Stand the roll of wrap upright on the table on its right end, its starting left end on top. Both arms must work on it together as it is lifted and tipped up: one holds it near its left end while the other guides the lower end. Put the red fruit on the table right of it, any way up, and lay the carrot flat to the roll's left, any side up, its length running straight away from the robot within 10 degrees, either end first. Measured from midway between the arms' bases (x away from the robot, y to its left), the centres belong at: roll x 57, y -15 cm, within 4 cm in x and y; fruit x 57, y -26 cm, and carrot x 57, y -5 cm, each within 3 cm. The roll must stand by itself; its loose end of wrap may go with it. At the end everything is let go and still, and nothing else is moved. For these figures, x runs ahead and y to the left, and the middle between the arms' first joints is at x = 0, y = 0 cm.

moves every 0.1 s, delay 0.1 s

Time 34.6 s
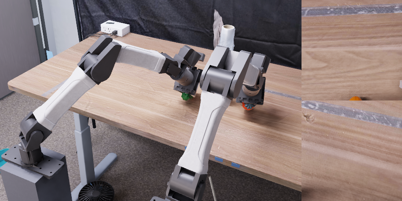C532 R588694550518563575598498478039 L538695573538561569587502451035

R500508500 L508502503502498495500
R500509500 L508502503502498495500
R500510499 L507503502502498496500
R499510499 L506506502501498497500
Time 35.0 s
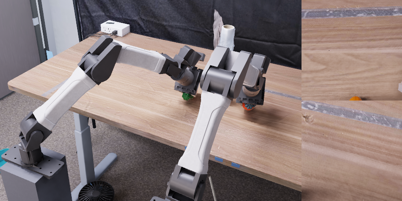C532 R588694551518563576598498478039 L539695573539560570587501451035

R499508499 L505506501501498497500
R499507498 L505504501501498497500
R499507498500498501536 L505502501501498497540
R499507498500498501536 L505502501501498497540
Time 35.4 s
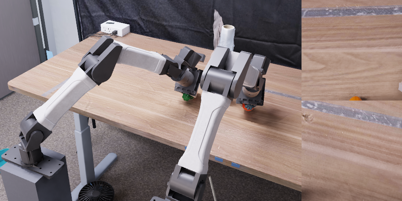C532 R588695551519563576598498478044 L539695573539560570587501451040

R499507498499499501525 L505502501501498497529
R499508497 L505502501501499497507
R498507497 L503501501
R498505497 L502499501
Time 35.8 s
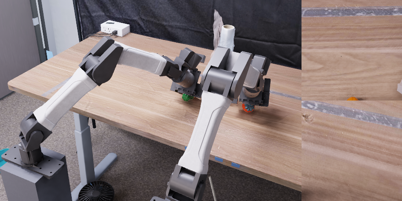C532 R588695551518562576598498479075 L540696574539559571588500452075

R499504498
R499503498 L498502500
R499503498 L498502500
R499502498 L498503499
